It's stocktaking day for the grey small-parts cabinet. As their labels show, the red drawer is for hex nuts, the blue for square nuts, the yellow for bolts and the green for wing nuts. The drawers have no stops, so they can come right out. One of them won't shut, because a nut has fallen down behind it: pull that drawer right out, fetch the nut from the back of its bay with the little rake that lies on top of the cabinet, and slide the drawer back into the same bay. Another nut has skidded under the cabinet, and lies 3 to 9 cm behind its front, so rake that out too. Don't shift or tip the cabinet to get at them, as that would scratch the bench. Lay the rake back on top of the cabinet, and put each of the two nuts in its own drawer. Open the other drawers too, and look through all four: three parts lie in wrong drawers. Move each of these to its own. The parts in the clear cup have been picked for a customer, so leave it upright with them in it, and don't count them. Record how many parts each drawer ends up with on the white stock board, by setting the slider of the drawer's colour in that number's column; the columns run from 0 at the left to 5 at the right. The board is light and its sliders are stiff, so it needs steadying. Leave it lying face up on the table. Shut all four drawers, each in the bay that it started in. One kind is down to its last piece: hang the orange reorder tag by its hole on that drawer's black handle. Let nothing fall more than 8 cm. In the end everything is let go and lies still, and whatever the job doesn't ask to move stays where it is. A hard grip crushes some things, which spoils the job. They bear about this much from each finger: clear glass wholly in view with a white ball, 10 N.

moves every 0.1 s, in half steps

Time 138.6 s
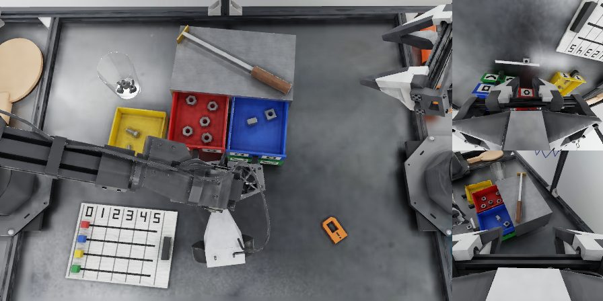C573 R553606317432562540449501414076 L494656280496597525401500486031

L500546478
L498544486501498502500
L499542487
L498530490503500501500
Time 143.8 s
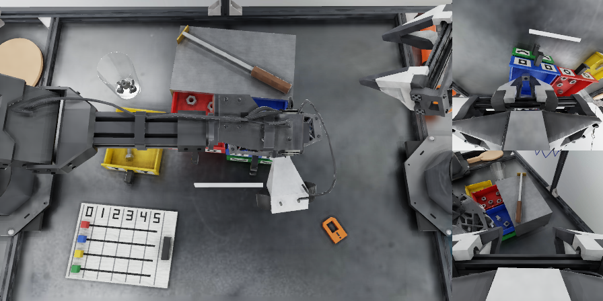C573 R553606317432562540449501414076 L518651302497595532401502485018

L499510509
L499506509
L499500509
L501496508
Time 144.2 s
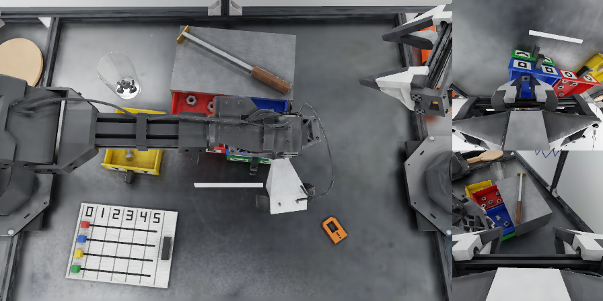C573 R553606317432562540449501414076 L518653302497595532401502485018

L499494509
L499496509
L499494509
L500494506
L500494506
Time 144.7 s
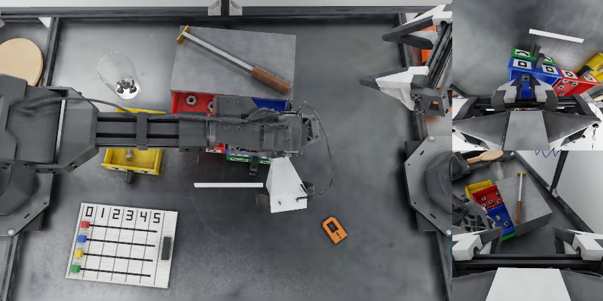C573 R553606317432562540449501414076 L518653303497595532401502484018

L500494504
L501494502
L502494499
L501496497
L502494499
L504496498
L502496499
hold
hold
hold
hold
L502496499
L502496499
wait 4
L500500500500500500515
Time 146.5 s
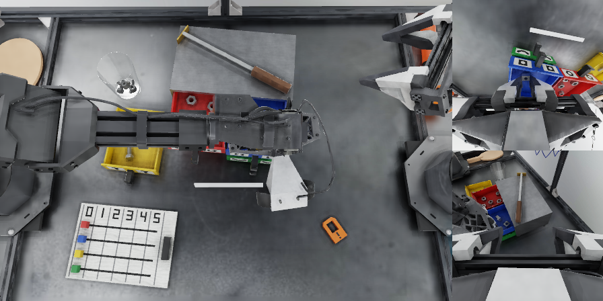C573 R553606317432562540449501414076 L518652303497595532401503484018

L500498500500500500515
L499500498500500500512
hold
hold
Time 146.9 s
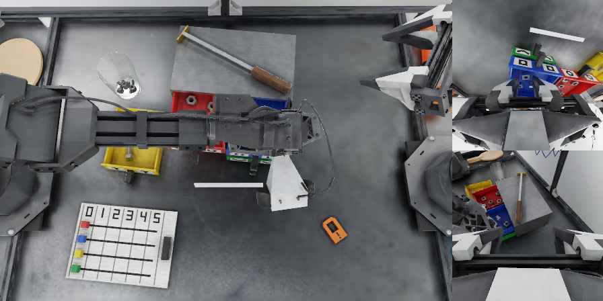C573 R553606317432562540449501414076 L518652304497595532401503484031

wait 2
L493458499512506502500
L488416496522512502500
L467416477526516500509
L453438459525518498509
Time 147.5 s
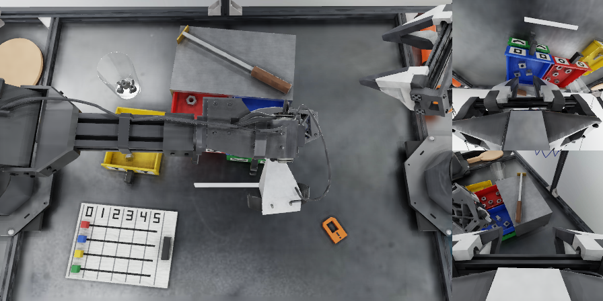C573 R553606317432562540449501414076 L514642303498590543401503489037

L442466455522516500505
L434488456520514502507
L429498460520512502506
L429504460521512504500
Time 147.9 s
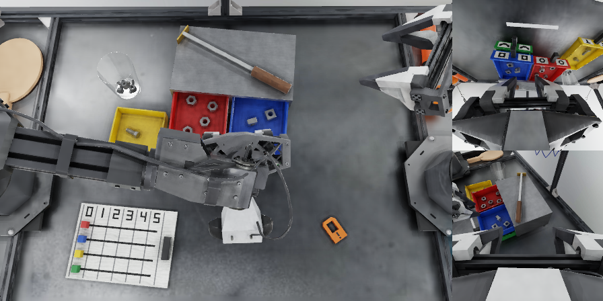C573 R553606317432562540449501414076 L503638296502584554400505497045

L431516459523514503500
L431526459523514503500
L432530461521514504500
L436542470521514504500
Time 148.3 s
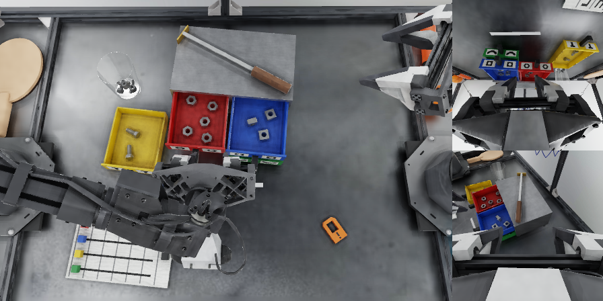C573 R553606317432562540449501414076 L491640289506577564400505504045

L443548483519512505500
L449550493518510506500
L466534497513508505500
L484528509509506505500
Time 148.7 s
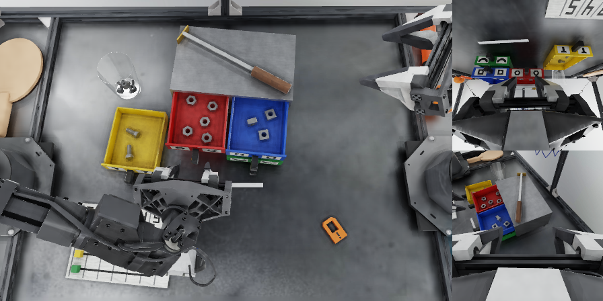C573 R553606317432562540449501414076 L484646287509572569400504509045

L493528520504504505500
L497530525
L496528526
L494528522
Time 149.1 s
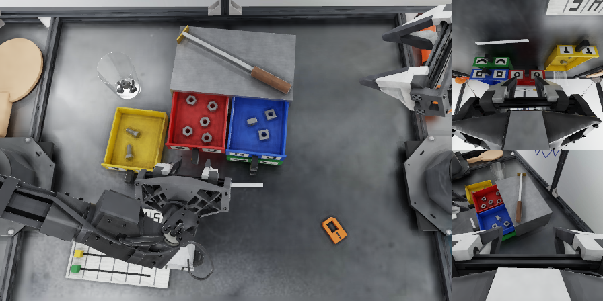C573 R553606317432562540449501414076 L485648289510571569401504511045

L493530520502500506500
L493530520502500506500
L493530520502500506500
L492530518505500507500
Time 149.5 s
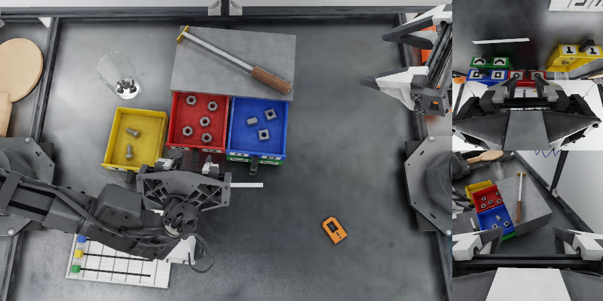C573 R553606317432562540449501414076 L485649292511572569401505511045

L493528514505500507500
L491524510503500507500
L492524508503500507500
L492522506503500507500
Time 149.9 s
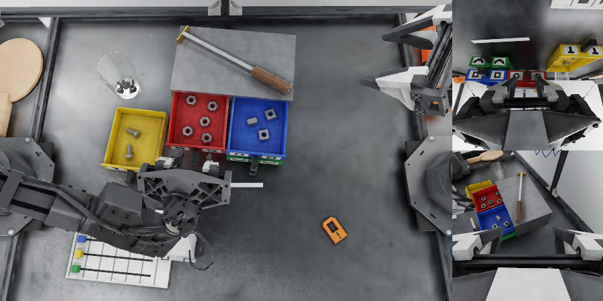C573 R553606317432562540449501414076 L485650292511571569401506511045

L492522506503500507500
L492522506503500507500
L494518507502500506500
L496510506
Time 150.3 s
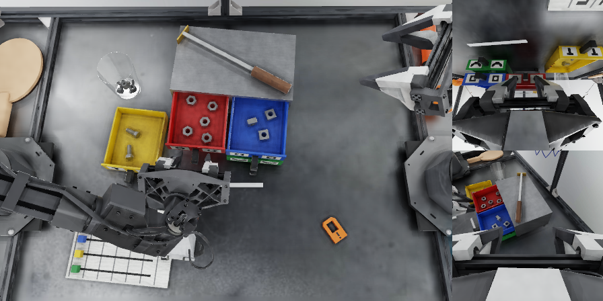C573 R553606317432562540449501414076 L484652293510571570401503511045

L499504503
L496504502
hold
hold
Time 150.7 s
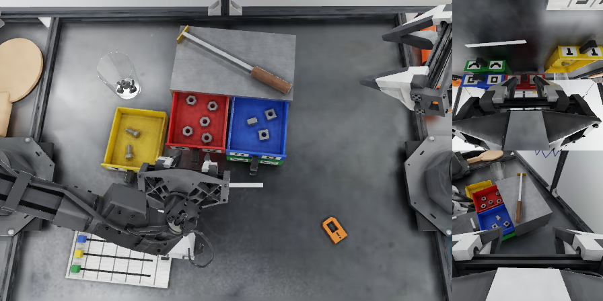C573 R553606317432562540449501414076 L484653293509571570401502511045

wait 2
L503498518
L505494539
L505486559
L503474579
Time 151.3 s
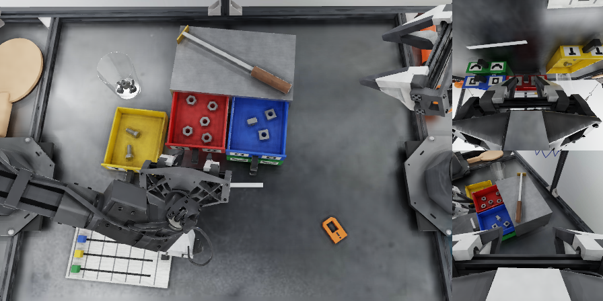C573 R553606317432562540449501414076 L485653294511572569401502514045

L505472606502494499500
L503476627504490498500
L503482585501494497500
L506484562
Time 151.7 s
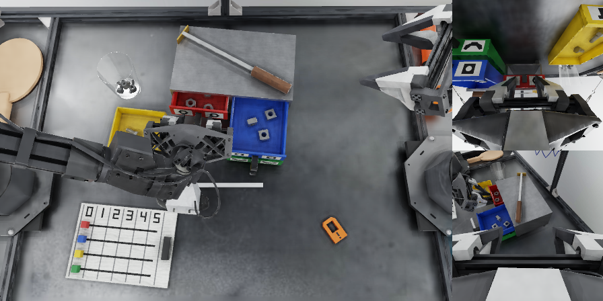C573 R553606317432562540449501414076 L485652313507571570400501509045

L510484554
L510484550
L506484550
L511484541
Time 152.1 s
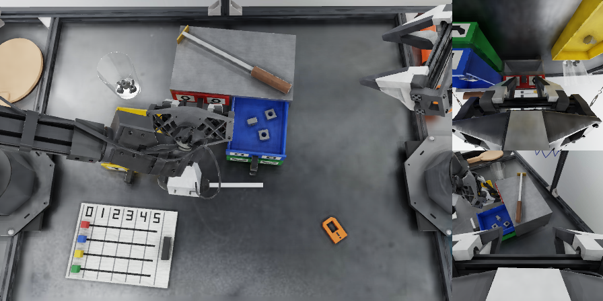C573 R553606317432562540449501414076 L486652320507572569401500510045

L509484527
L507482527
L504480526
L503482527
L504482526
L502482516
L501482508
L501482502
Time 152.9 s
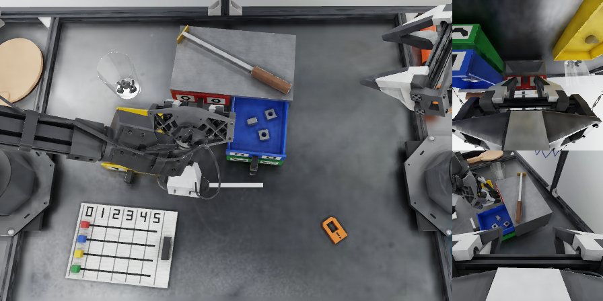C573 R553606317432562540449501414076 L486652320508572569401500512045

L501482497
L501482493
L503482486
L504482483
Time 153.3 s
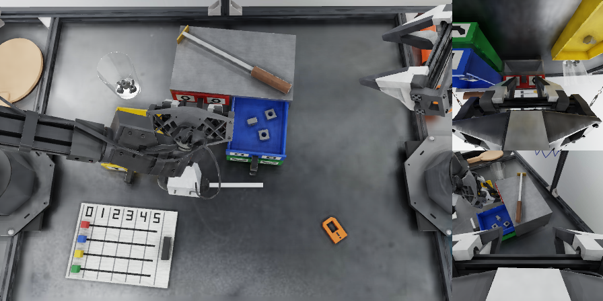C573 R553606317432562540449501414076 L485652320507571570400500510045

L504484479
L504484483
L505486487
L505486491
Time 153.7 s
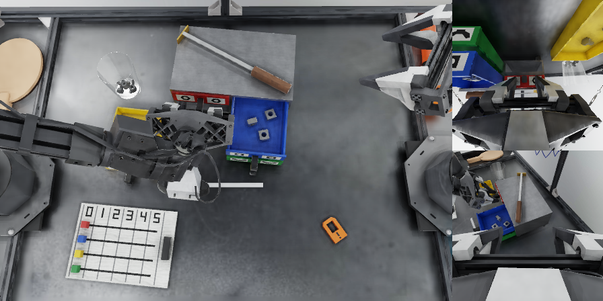C573 R553606317432562540449501414076 L485651318507571570400500510045

L503486492
L505486491
L503486492
L504490494
L502492495
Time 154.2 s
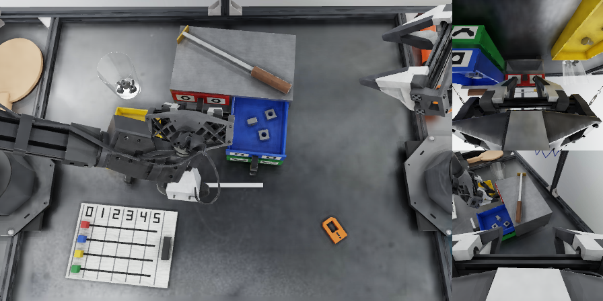C573 R553606317432562540449501414076 L486650317508571570401502510045

L501496497
hold
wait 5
L501494471
L502484443
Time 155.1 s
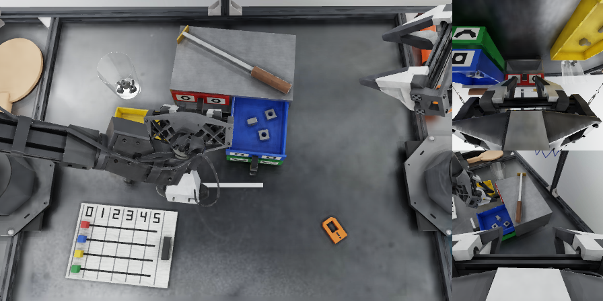C573 R553606317432562540449501414076 L485649315508571570400501510045

L503480429
L521472431
L539468438
L544472445
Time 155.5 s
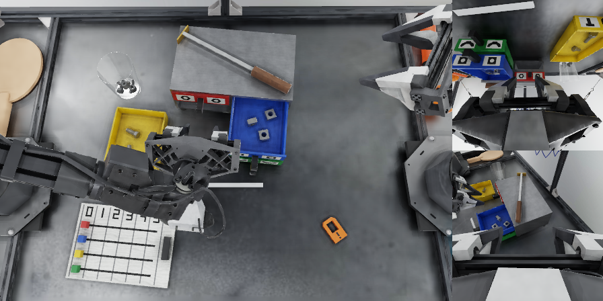C573 R553606317432562540449501414076 L489644303509571570401503510045

L549484447
L557488444
L555490449
L556500446
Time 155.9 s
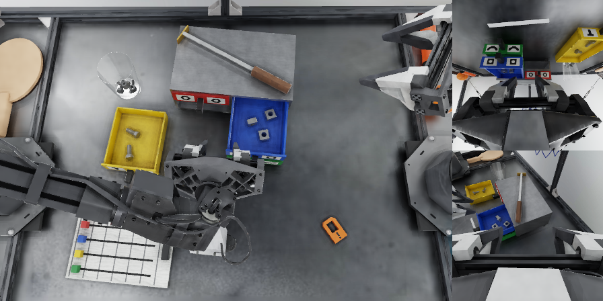C573 R553606317432562540449501414076 L498641294509571570401503510045

L559510445
L556514446
L556526457
L552534470
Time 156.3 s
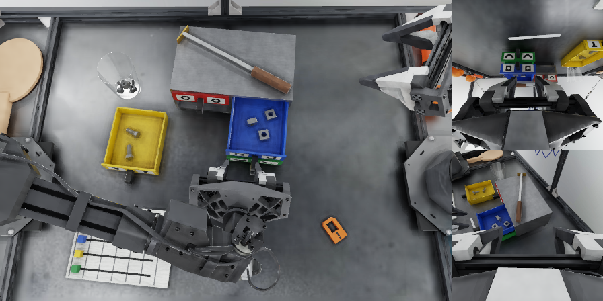C573 R553606317432562540449501414076 L508643285509571570401503510045

L547536478
L530524488
L517520504
L511520517
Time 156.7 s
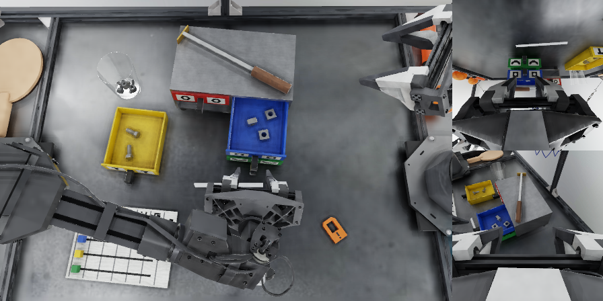C573 R553606317432562540449501414076 L512647283508571570400502509045

L509520522
L506522526
L503522529
L501522528
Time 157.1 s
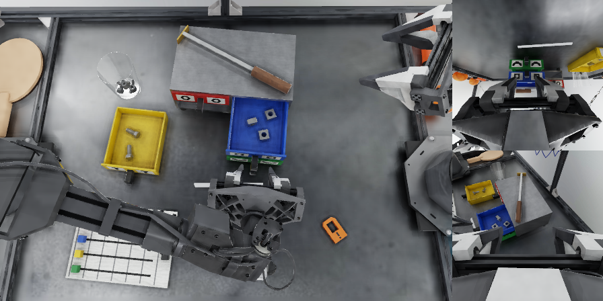C573 R553606317432562540449501414076 L513649285510572569401503511045

L500520526
L499520524
L501520523
L501516517
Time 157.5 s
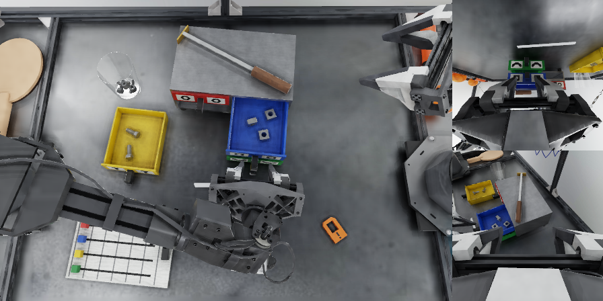C573 R553606317432562540449501414076 L514651288510571569401503511045

L499514513
L498510512
L498508512
L498510510
L498510512
L498508510
